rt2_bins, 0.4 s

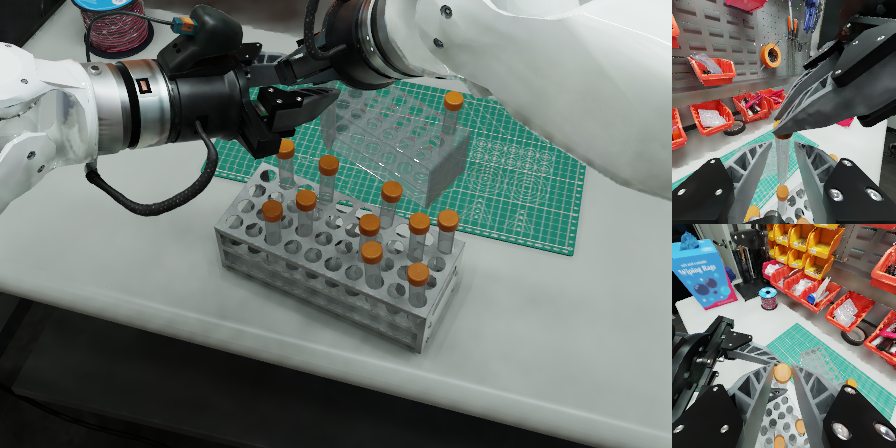R 548 124 270, 53 49 -69, 68 -73 0, 20. L 546 132 235, 60 -74 -31, -77 -64 3, 26. Camera 13 0 765, 58 13 -80, 21 -98 0

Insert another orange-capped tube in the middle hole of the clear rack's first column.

0 149 106 127 128 127 107 211 117 144 126 128 128 128 170
